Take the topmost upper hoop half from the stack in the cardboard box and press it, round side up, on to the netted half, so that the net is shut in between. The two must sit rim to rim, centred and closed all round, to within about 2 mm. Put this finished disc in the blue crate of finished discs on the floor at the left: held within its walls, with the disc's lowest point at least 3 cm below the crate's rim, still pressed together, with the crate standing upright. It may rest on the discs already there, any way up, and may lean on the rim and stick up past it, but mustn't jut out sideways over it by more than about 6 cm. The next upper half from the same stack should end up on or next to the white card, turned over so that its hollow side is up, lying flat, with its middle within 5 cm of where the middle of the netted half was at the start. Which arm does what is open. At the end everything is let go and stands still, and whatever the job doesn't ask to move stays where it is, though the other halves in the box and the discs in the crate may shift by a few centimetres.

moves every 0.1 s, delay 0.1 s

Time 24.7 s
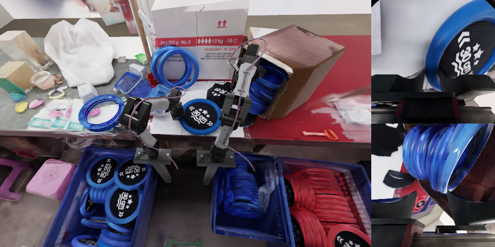C558 R597658416544577546568438539086 L488717397524590535593468518038

R501498501
hold
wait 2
R505498507499501502500 L500485499
R510496513497501504500 L500470500
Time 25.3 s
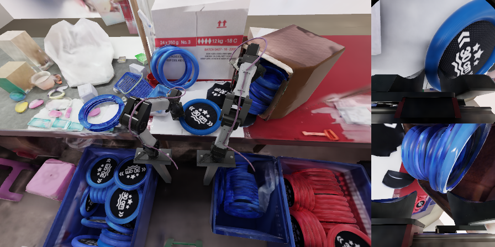C558 R597656416545576546568437538086 L488717397524591535593469518038

R515500517495502506500 L502456504
R516510518494501508500 L505445515507500498490
R514515517494500509500 L497434518510498497490
R512516515495499509500 L488425518513496496490
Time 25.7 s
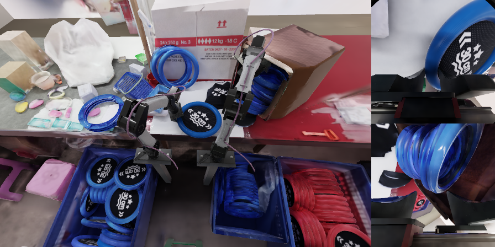C558 R603652421544579542571441538086 L485709389520595523595476520038

R507520512496499508500 L474418514514494495490
R502525510496498507500 L465416510514494495490
R497530507496498506500 L458420509513492495490
R496532505496498505500 L455424509513490495490
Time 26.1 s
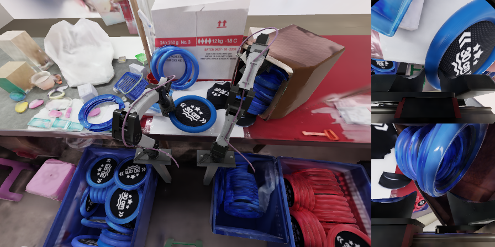C558 R606654424541581542573443538086 L471688387516595526593476529038

R494537503495498505500 L449431511513486496490
R492536500495498506500 L444437513513483497490
R492525499497498505500 L438444514513478498490
R492515498498499504500 L434450513512476500490
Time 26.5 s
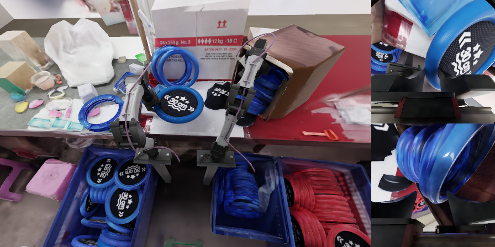C558 R606662425539583540574446540086 L452674387512595530584474547038

R492509497499499503500 L432458506510474501490
R493507497499499503500 L431465500509473501490
R489506493498499504500 L431471489509472502490
R486505491498498504500 L431475482509471503490
